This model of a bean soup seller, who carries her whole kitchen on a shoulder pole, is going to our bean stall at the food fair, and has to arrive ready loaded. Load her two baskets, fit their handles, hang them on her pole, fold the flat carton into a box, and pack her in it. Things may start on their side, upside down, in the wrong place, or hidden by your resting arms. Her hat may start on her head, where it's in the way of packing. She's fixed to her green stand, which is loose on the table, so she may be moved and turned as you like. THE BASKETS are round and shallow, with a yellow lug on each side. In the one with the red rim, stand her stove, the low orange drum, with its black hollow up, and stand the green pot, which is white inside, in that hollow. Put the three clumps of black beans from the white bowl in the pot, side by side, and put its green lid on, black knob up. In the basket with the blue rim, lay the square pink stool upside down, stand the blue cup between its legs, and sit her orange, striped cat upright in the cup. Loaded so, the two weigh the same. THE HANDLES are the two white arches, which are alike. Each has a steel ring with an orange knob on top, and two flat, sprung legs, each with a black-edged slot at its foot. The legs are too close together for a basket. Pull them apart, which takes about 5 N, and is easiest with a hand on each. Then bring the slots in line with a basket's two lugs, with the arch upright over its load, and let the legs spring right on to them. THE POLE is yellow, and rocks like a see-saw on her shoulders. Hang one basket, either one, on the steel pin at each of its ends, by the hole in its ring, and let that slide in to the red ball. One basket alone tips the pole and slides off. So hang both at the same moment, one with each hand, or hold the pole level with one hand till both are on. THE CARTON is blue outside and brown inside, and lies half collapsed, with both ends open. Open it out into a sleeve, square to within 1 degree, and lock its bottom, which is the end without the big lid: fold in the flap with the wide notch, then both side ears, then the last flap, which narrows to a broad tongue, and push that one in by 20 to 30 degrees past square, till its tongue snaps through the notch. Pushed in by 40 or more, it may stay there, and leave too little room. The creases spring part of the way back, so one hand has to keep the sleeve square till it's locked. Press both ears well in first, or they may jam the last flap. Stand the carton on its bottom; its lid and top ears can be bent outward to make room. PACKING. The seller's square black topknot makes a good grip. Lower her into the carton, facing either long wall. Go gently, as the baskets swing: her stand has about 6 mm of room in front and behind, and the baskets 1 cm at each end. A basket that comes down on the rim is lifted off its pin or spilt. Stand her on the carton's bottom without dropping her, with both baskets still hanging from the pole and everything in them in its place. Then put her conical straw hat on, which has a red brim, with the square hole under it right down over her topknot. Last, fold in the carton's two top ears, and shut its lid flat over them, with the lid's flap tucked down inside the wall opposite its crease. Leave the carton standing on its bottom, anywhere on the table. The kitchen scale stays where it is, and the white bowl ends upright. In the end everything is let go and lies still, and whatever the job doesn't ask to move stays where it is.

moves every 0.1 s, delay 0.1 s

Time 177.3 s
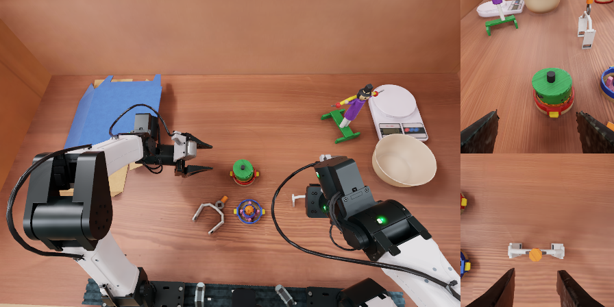C563 R549650299499586550600502498034 L480661328593536509504514401061

L526508494468460516500
L521513499470458518500
L516513504476457519513
L513511508483457521513
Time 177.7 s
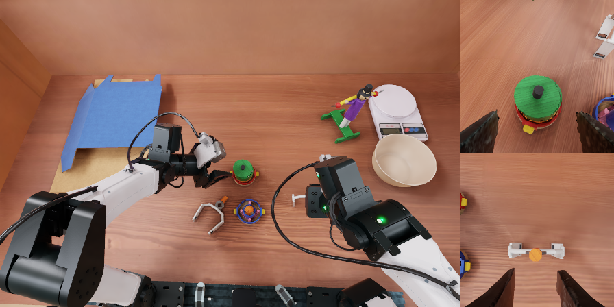C563 R549650299499586550600502498034 L491663322579557523533493406064

L512509510488457522514
L511506511490457522508
L510504518496463518500
L510507522500469513500
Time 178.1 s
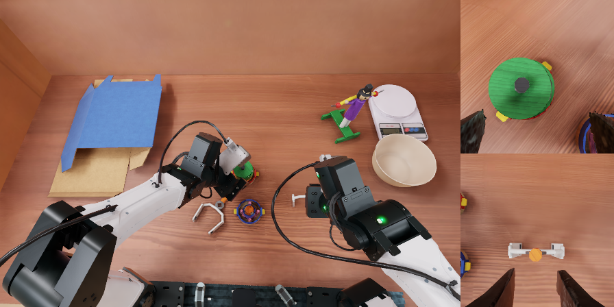C563 R549650299499586550600502498034 L498670318551579534564491424080

L503511518501478508500
L500506514502486504500
L502501516504492501500
L507503516505495500500
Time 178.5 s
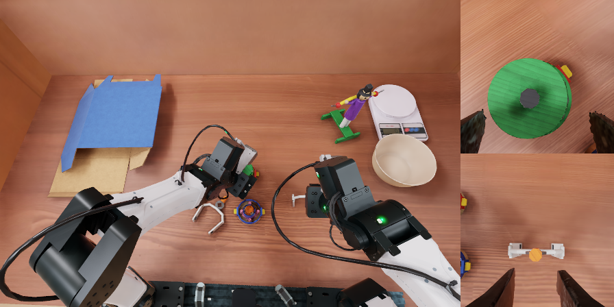C563 R549650299499586550600502498034 L499675321536584540578496437080

L508505513504497500500
L507503511503498500500
L507498509503499500500
L507496508503499499500
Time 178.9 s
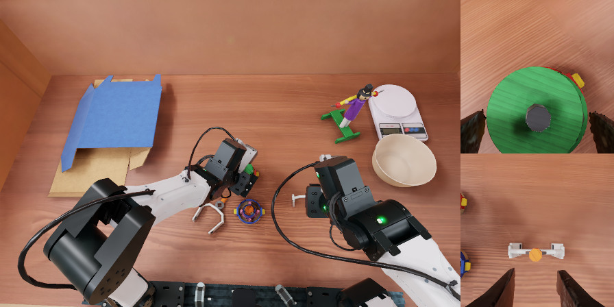C563 R549650299499586550600502498034 L500679323535584542579497439080

L507493509503499499500
L507492508503499499500
L507492507503499499500
L507491508503499499500
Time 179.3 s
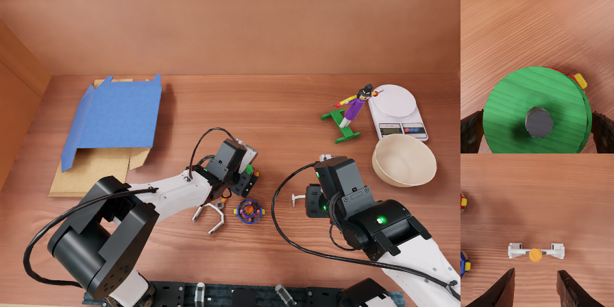C563 R549650299499586550600502498034 L500681323534584541579497439080

L507490508503499499500
L507490508503500499500
L507490508504500499500
L507490508504500499500
L507490508504499499500
L506490507503500499500
L506491507503500500500
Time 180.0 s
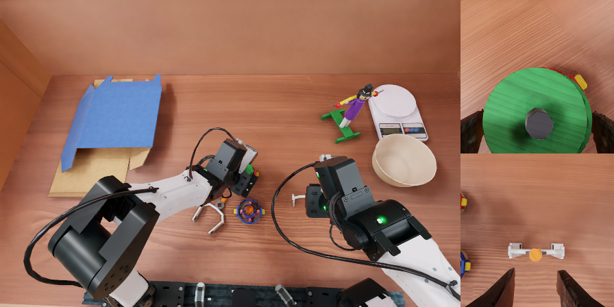C563 R549650299499586550600502498034 L500681323534584542580498440080

L506490507503500499500
L506490507503500499500
L506491507503500499500
L506491507503499500500
L506491507503499500500
L506490507503500499500
L506490507503500499500
L507491507503500499500
L506490507503500499500
L506491507503500499500
L506491507503500500500
L506491507503500500500
L506490507503500499500
L507490507503500499500
L506491507503500499500
L506490507503500499500
L506491507503500499500
L506491507503500500500
L506490507503499500500
L506491507503500499500
L506491507503500499500
L506491507503500499500
L506490507503500499500
L506490507503500500500
L505493505
L504495504502500500500
L503496503
L503496503
L503496503
L503496503
L503496503
L503496503
L503496503
L505495503
L507493504
L506493504
L505493505
L504493505502500499500
L505492506
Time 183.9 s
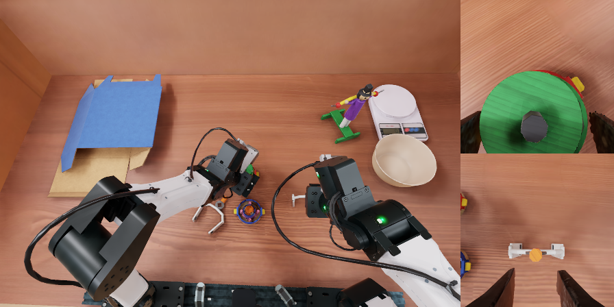C563 R549650299499586551600502498034 L501680323534584542579498439080

L505492506
L505492505
L505492505
L505493505
L505493505
L505493505
L505493505
L505493505
L503494504
L501497502
hold
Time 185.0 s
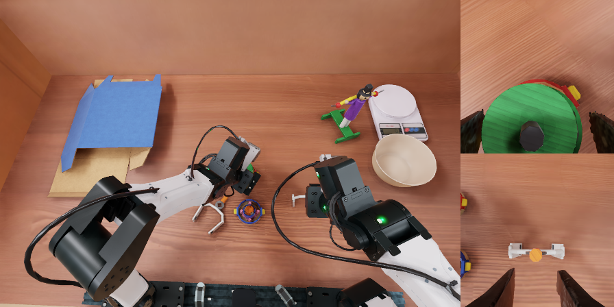C563 R549650299499586551600502498034 L502679324535583543579498439080

hold
hold
L498499501500499500489
L497499503500499500489
L497499503500499500486
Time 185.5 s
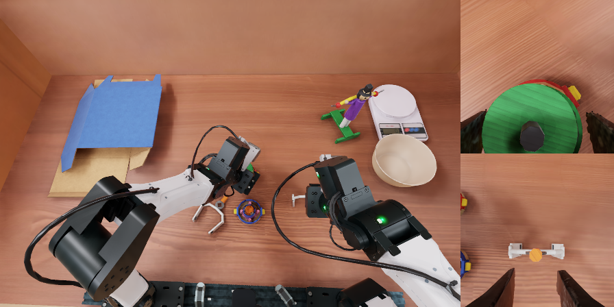C563 R549650299499586551600502498034 L502679324535583543579498439073

L497499503501499500491
L497499502500499500495
L497500502
L497499502
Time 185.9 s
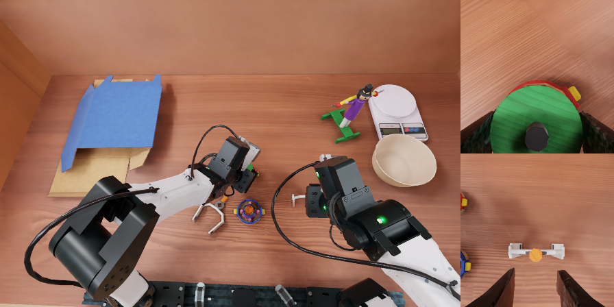C563 R549650299499586551600502498034 L502679325535583543579498439062

L497499502
L497499502500499500493
L497499502500499500493
L497499502
L497499502
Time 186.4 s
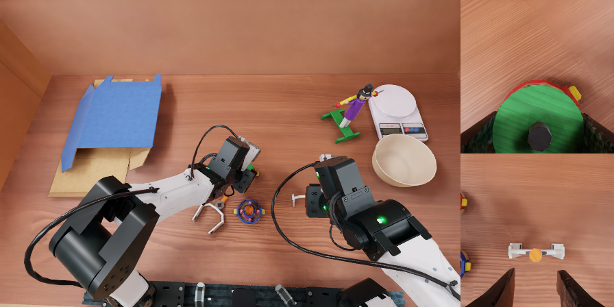C563 R549650299499586551600502498034 L502679325535583543579498439058

L497499502
L498499502
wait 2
L499499501501499500512
L499499501501499500512
L499499501501499500507
hold
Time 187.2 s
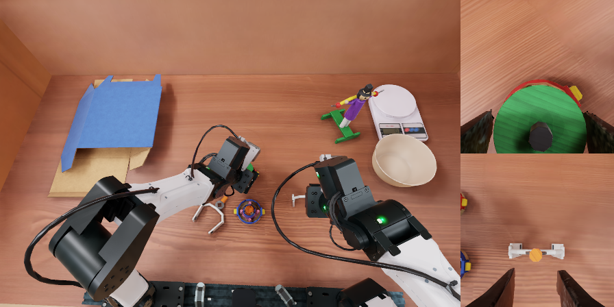C563 R549650299499586551600502498034 L502679325535583544579499439069

hold
hold
hold
hold
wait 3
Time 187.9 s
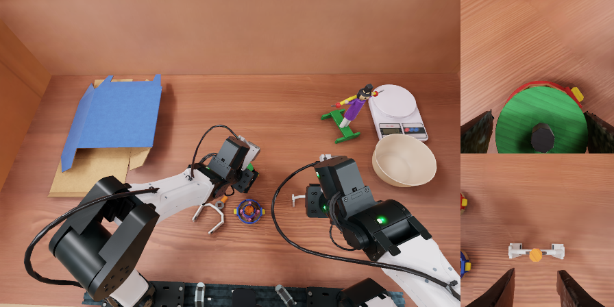C563 R549650299499586551600502498034 L502678325534583544580499440069

hold
R500513505 L500501498499501500511
R500527511500501500500 L501501498499501500511
R502535507497501498500 L504493501501501499505
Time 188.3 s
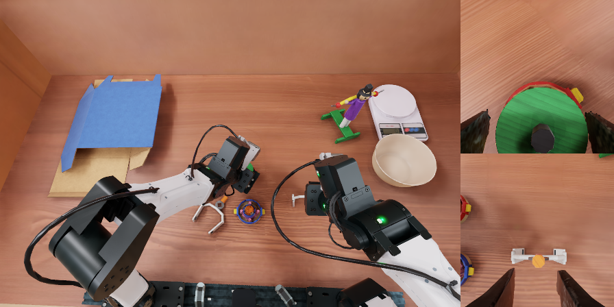C563 R547649302497584555600504498034 L502678325534583544580499440076

R506541497492501496500 L506486505503501497500
R507532496494501497500 L505480505503501497500
R507527497495501498500 L505473505503501498500
R508524495495501498500 L505459504503501498500
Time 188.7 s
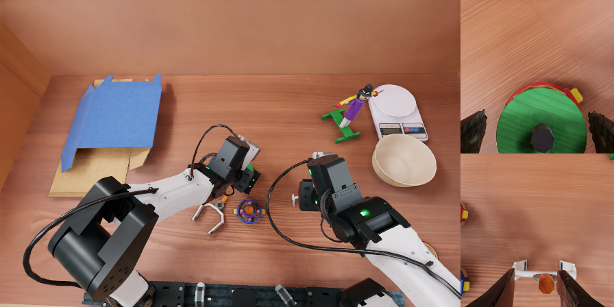C563 R546655304497584554600504498034 L502678325535583545580499440079

R508523494495502498500 L506448505503501497500
R508520493495501498500 L496455506507509491500
R508518492495502498500 L486467506510518485500
R508517492495502498500 L478484499509526484500
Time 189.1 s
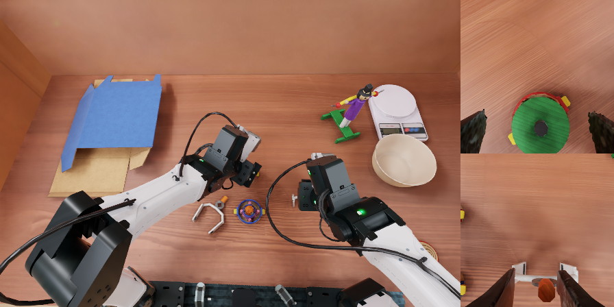C563 R546657305498584554600504499034 L501664328540578548579498439079

R508516493495502498500 L480499486506533486500
R508516493495501498500 L488499481507537484500
R508516493495501498500 L491493480509539482500
R508516493495502498500 L492490480510540480493
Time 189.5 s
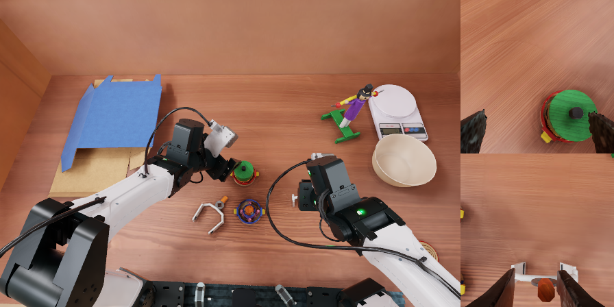C563 R547657305498584554600504499034 L491662331561567543563493423079

R507516493495502498500 L493492479511541480493
R507516493495502498500 L494494479510541479488
R507515493495502498500 L494487484514540477491
R507515493495502499500 L492478491518536475493
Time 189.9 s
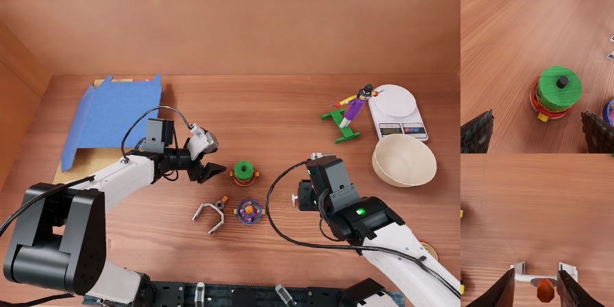C563 R547658305498584554600503499034 L485664328579556524538486409068

R507515493496502499500 L488476494521532475500
R507515493496501499500 L491477500523524479500
R507515493495501498500 L494480507527517482500
R507515492495502498500 L499484507524510487500
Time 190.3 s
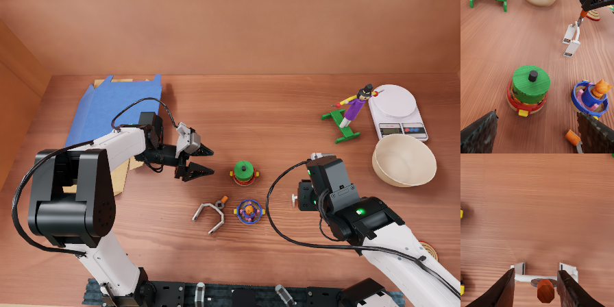C563 R547658305498584554600504499034 L480661324592538496504481402062

R507514493495502498500 L500489507518505490500
R507514493495502498500 L500492505511502492500
R507514493495502498500 L500494505505501493500
R507514493496502498500 L500495504502500494500
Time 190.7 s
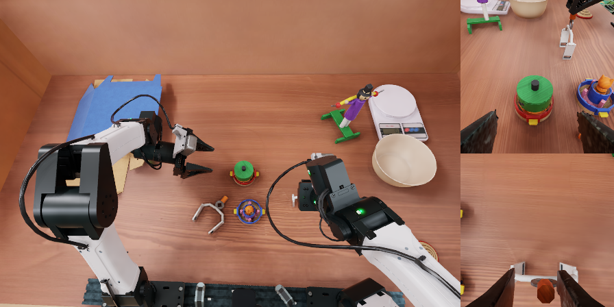C563 R547658305498584554600503499034 L480659326594534495495498400062

R507514493496502498500 L500495504501499494500
R507513493496502499500 L500495503501499494500
R507512494496502499500 L500495503500499494500
R507511494496502499500 L500495503500499494500
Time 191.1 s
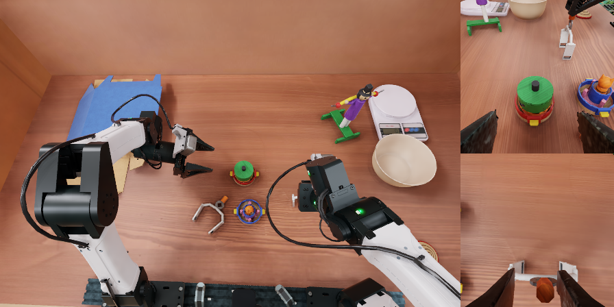C563 R547659305498585553600503499034 L480659326594533495495499400062

R506511494496501499500 L500495503500499495500
R505511494497501499500 L500495503500499495500
R505511494497501499500 L500495503500499495500
R505511494496501499500 L500495503500499495500
R505510494497501499500 L500496503500499495500
R505510494497501499500 L500496503500499495500
R505510494497501499500 L499496503500499495500
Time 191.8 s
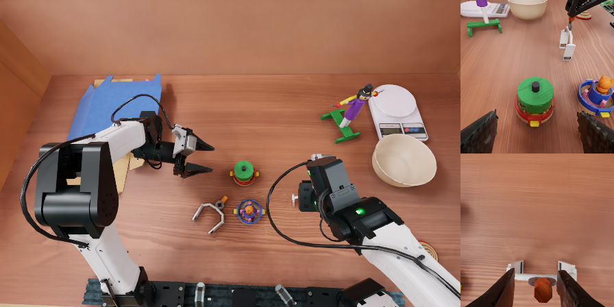C563 R547659305498585553600503498034 L480659326594533495495499400062

R505510494497501499500 L499497503500499496500
R505510494497501499500 L499497503500499496500
R504508496 L500497503500499496500
R503505498 L500497503500499496500
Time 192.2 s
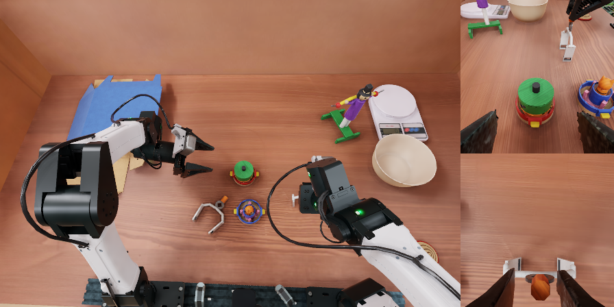C563 R548660304499586552600502498034 L480658326595532495495499400062

R501503499 L500497503499499496500
R501502500 L500497503499499496500
L500498503500499496500
L500498503499499496500
L500498502499499496500
L500498502499499497500
L500498502500499497500
L500498502500499497500
L499498502499499497500
R500500500500500500473 L505499501499499496500
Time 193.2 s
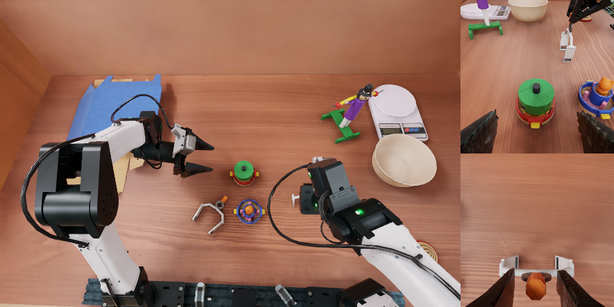C563 R548661303499586551600502497034 L480658326595532495495499400062

R500500500500500500473 L511500501499499496500
R499494503502500501489 L513501498497500496500
R497488505504500502495 L514500492493500496500
R497483505503500501495 L514498492494501496500
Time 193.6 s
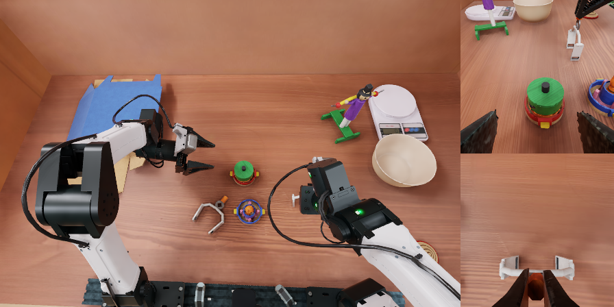C563 R548661303499586551600502497013 L481660329595532498496503400062

R497477505503500501495 L513497491494500496500
R497466506504500502490 L511495492496501496500
R496457508506500502490 L509494491495501497500
R496449509506500503490 L507492492497501497500
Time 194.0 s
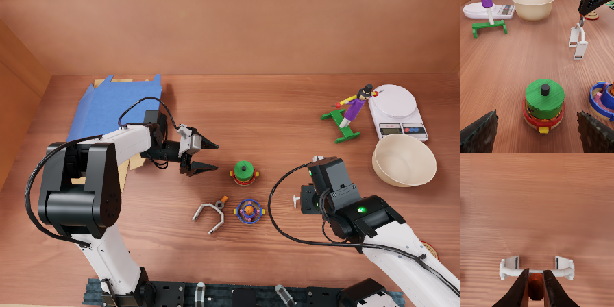C563 R549659302500587549600501497012 L483661328595531497497501400062

R496445508506500502490 L506492492498501497500
R475443517506500502490 L506492492498501497500
R453442525506500502490 L506492492499501497500
R438453532505501502490 L506492492499501497500
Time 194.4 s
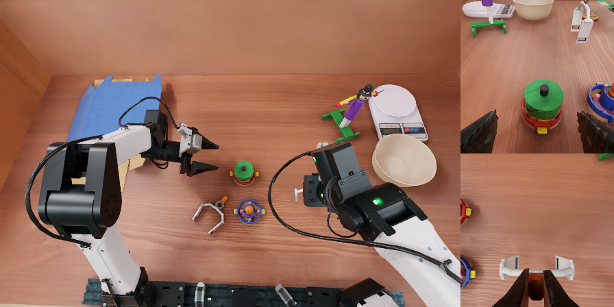C563 R545645305499587549600502499012 L483661328595531497497499400062

R436466532504504501490 L506492492499502497500
R437482532503506500490 L506492492500502497500
R437492532504507500490 L506492494501502497500
R445500528504506500490 L506492494501502497500
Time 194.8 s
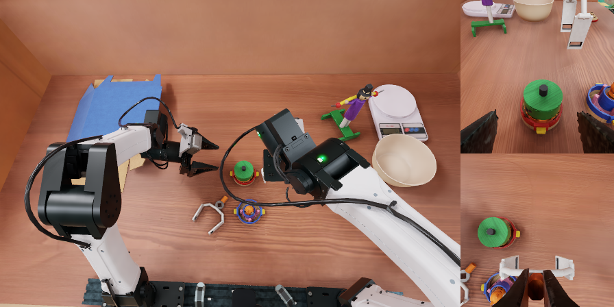C563 R523638316497587548600502501013 L483661328595531497497498400062

R452502524504506500490 L506492494501502497500
R465497519505505501490 L506492494501502497500
R473493515505504501490 L506492494501502497500
R482490511505503501490 L506492494501502497500
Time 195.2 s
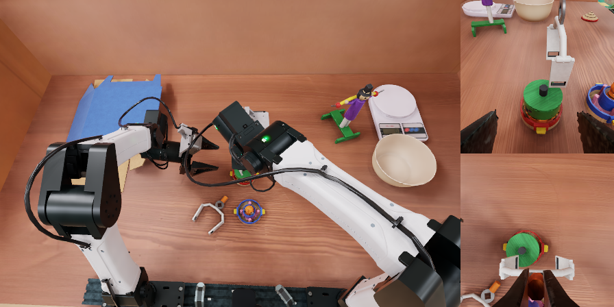C563 R509643323500588547600501498013 L483661328595531497497498400062

R485489509505503501490 L506492494501502497500
R490489505505502500490 L506492494501502497500
R492489503505502500490 L505492495501501497500
R493488503505501500490 L503494496
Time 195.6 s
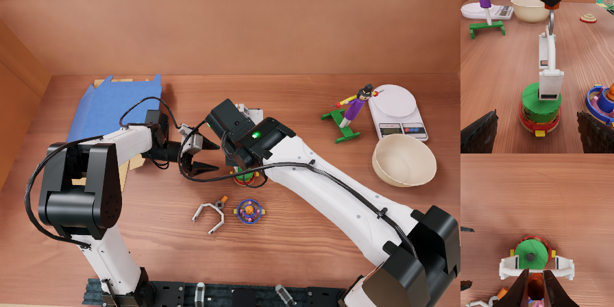C563 R506643325500588547600502497013 L484660327595530496496499400062

R494488503505501500490 L501497497
R494489503504501500490 L501499498
R494488503504501500490 L501500498
R494488503504501500490 L501500498
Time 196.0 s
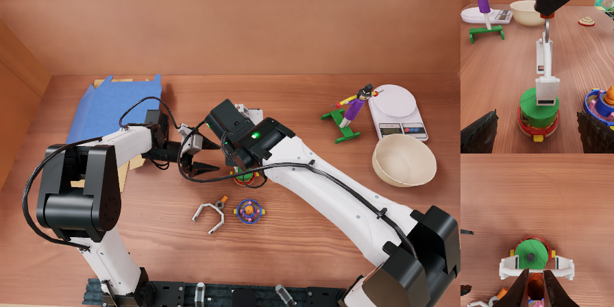C563 R506643325500588548600502496013 L485659327596529496496499400062

R494489503504501500490 L501500498
R494490503504501500490
R494490502504501500490
R494490502504501500490
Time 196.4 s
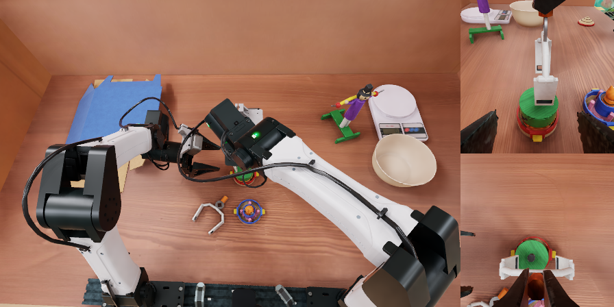C563 R506643325500588548600502496013 L485659327596529496496499400062

R494490502504501500490
R494490502504501500490
R494490502504501500490
R496491503503501500490
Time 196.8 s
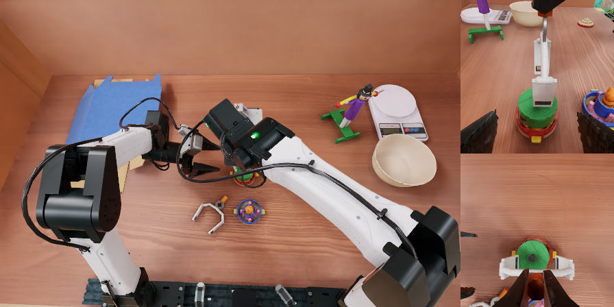C563 R506643325500587548600502496013 L485659326596529496496498400062

R499494502
R500498501
hold
hold
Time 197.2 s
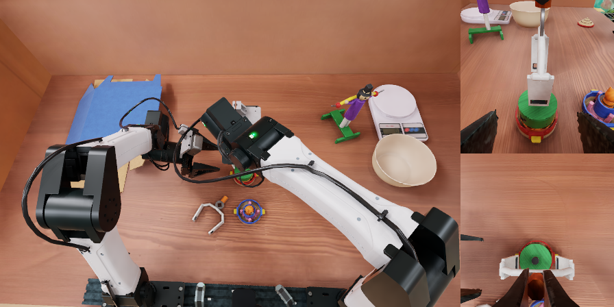C563 R505641326500586551600502495013 L485659326596529496496498400062

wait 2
L511502499
L522504499501501500500
L523504496496501500500
L516505496491499500500
L509505499491498501500
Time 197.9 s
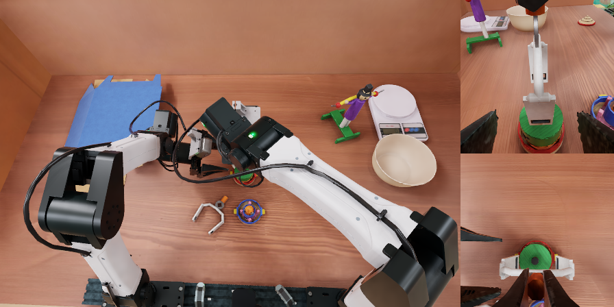C563 R505641326501586551600502495013 L491660326596528495493506400062

L508505499493498501500
L507504500495499501500
L505504499495498502500
L502504501497498502500
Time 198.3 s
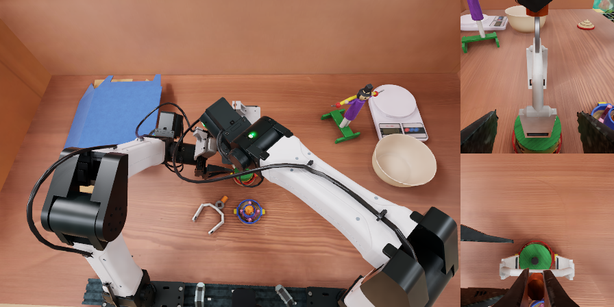C563 R505641326501586551600502495013 L494660326596527494494502400062

L500504501497498502500
L499504501498499502500
L499504501
L499504502
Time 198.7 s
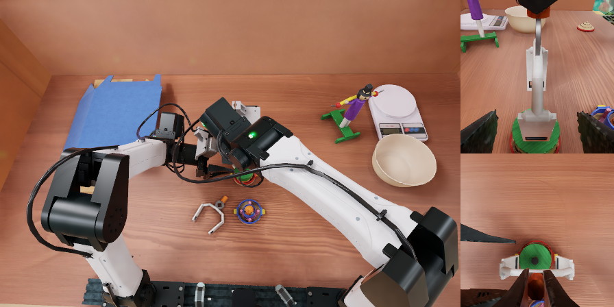C563 R505641326501586551600502495013 L495660325596526494494500400062

L499504502
L499504502
L499504502
L499504502
L499503502
L499503503
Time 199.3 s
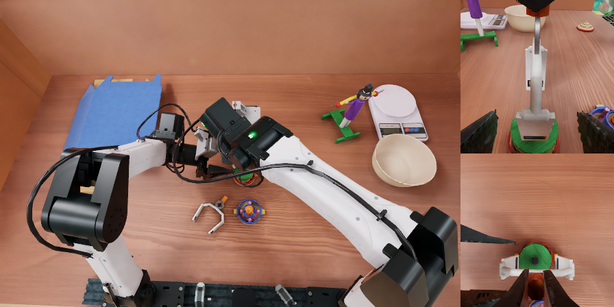C563 R505641326501586551600502495013 L495661325596527494494498400062

L499502503
L499502503
L499501503
L499501503
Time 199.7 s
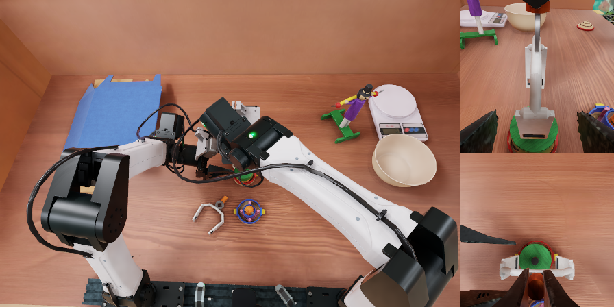C563 R505641326501586551600502495013 L495661325596528494495498400062

L499501503
L499501503
L499501503
L499501503
L499501503
L499501503
L499501503
L500501503
L500500503
L500500503
L500500503
L500500503
L500500503
L500500503
L500500503
L500500503500499500460
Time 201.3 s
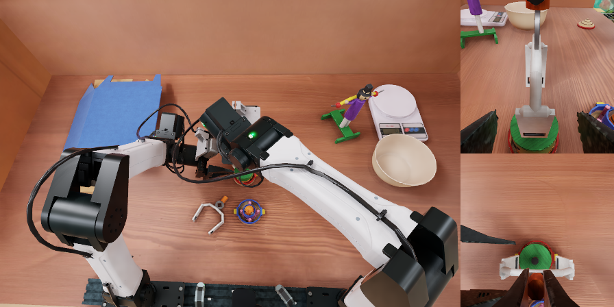C563 R505641326501586551600502495013 L495661325596528495495499400062

L500500502500499500460
L500501501499500500472
L499502500498500500490
L499501500499500500492
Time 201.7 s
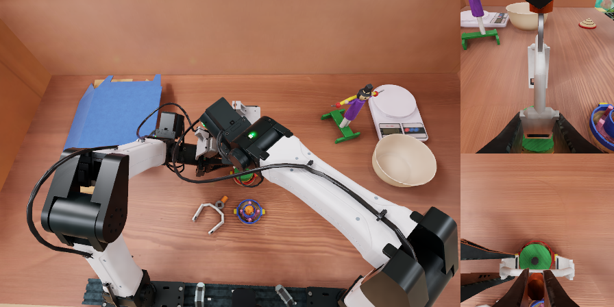C563 R505640326501586551600502495013 L495661326596528495495500400022

L500501500499500500492
L500501500499500500492
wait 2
R500500500500500500520
R500500500500500500520
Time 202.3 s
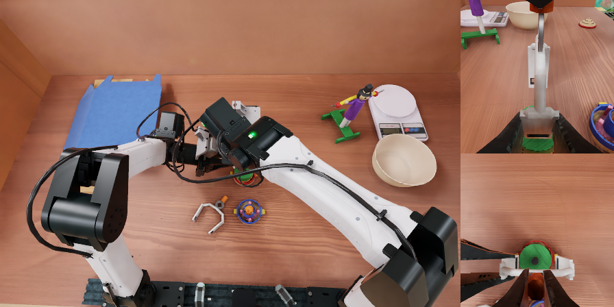C563 R505640326501586551600502495015 L495661326596529495495500400022

R500500500500500500514
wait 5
R498492500502499501500
R496485501503499503500
R497480497503499503500
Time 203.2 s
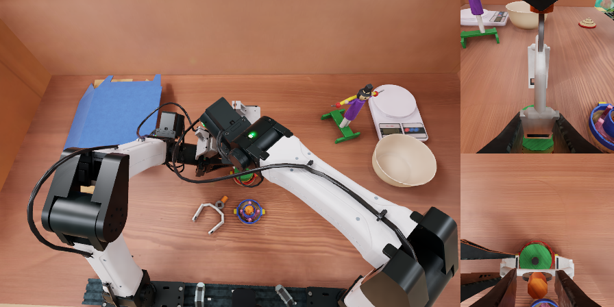C563 R504640326500586551600502495031 L495661326596529495495499400022

R498478493503499502500
R500470486 L498501501499499500490
R500459483503500503500 L496503501
R508469491508491508500 L497503501
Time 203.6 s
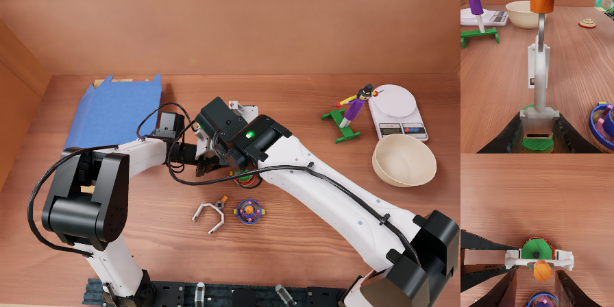C563 R504637323501587550600500497031 L495661326596529495495499400022

R516484500513482513500 L498502501
R526503498512472511500
R531518496509467506500
R524524493508462505500 L498499501
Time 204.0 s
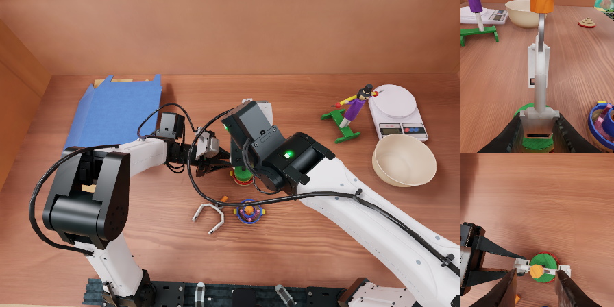C563 R508631325481575563598515512031 L495662326596529494495498400022

R517524490509459506500
R514522488510458507500
R512521486511457509500
R510519485512456510508
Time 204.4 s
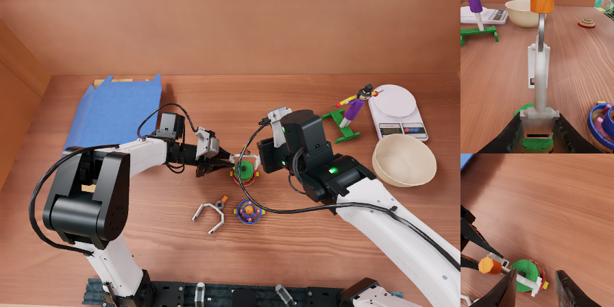C563 R517639327457565562589517543031 L495662325596529494495498400022

R508516483513455511508
R505515482514454512513
R504518482513454513510
R504518481514454514514
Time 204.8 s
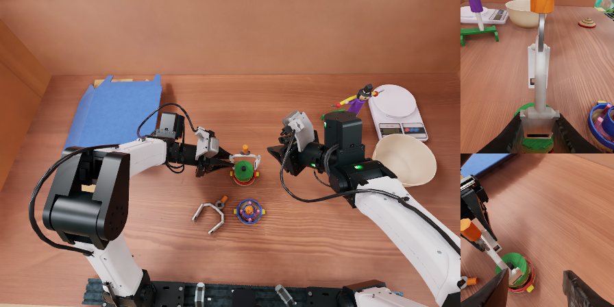C563 R524644329432554550567516573045 L494662326596529495495498400022

R505511482516455516510
R509503487520456519509
R514497495526457521505
R504495500530466521500
